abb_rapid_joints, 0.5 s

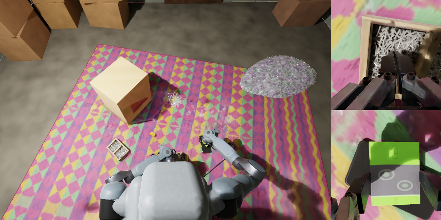R joints -39 43 -27 78 127 2 60, 404 -384 50, 12 -20 -97, -84 -54 1, 61. L joints 52 -75 30 -90 -105 6 -82, 246 -7 59, 0 0 -100, 43 -90 0, 2. Camera 48 20 1440, 44 -2 -90, -3 -100 1
T_ROB_R: MoveAbsJ [-39.0,43.0,-27.4,77.7,126.5,2.3,60.2], vmax, fine, tool0;
T_ROB_R: g_MoveTo 60.9;
T_ROB_L: MoveAbsJ [51.9,-74.9,30.1,-90.2,-105.4,6.2,-82.0], vmax, fine, tool0;
T_ROB_L: g_MoveTo 2.1;

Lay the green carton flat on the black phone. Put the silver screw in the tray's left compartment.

T_ROB_R: MoveAbsJ [-41.9,44.4,-26.6,78.0,124.1,3.1,59.1], vmax, fine, tool0;
T_ROB_R: g_MoveTo 55.7;
T_ROB_L: MoveAbsJ [49.8,-75.2,36.6,-85.8,-105.6,6.5,-77.6], vmax, fine, tool0;
T_ROB_L: g_MoveTo 1.0;
